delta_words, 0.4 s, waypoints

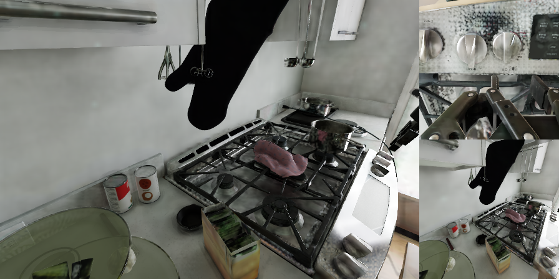R 688 361 678, -25 94 23, -67 0 -74, 42. Camera 503, -1 43 90, 100 1 0

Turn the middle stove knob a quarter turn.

R left 1 down 60 near 6 tipaway 1 tipleft 1 close 1
